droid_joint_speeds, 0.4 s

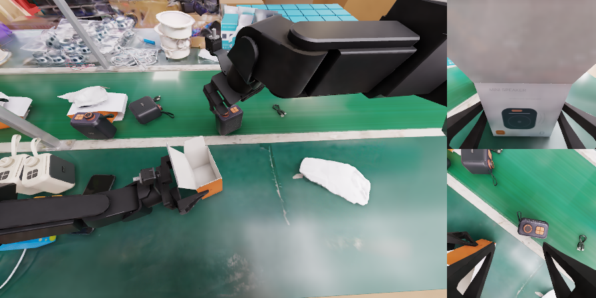R joints -82 21 89 -119 -80 -58 68, 510 15 167, 32 28 -90, 65 -76 -1, 81. L joints 34 -62 -95 122 38 9 27, 349 91 64, 40 -92 0, -92 -40 1, 98. Torso joints 120. Base. Camera 220 25 425, 50 -1 -87, -1 -100 0

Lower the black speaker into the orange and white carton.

[0.02, -0.06, 0.01, 0.09, 0.03, -0.29, 0.00, 0.17, 0.00, 0.00, 0.00, 0.00, 0.00, 0.00, 0.00, 0.05, 0.000, 0.000, 0.000, 0.000]
